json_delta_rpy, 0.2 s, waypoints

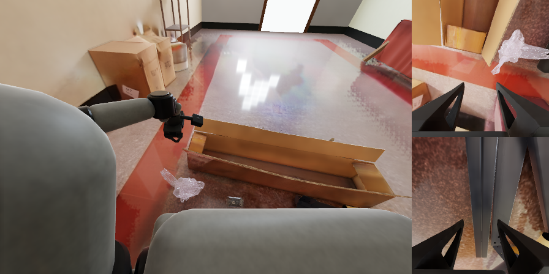R 85 -449 77, 0 0 -100, 82 -57 0, 66. L 503 178 301, 17 1 -98, -98 0 -17, 63. Base. Camera 63 60 732, 70 -1 -71, 0 -100 0

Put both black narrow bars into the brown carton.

{"right": {"position": {"x": 1.1, "y": -0.8, "z": -11.6}, "rotation": {"roll": -0.1, "pitch": -0.1, "yaw": 0.1}, "grip": 0.75}, "left": {"position": {"x": 0.0, "y": -0.1, "z": 0.2}, "rotation": {"roll": 0.0, "pitch": 0.1, "yaw": -0.1}}}
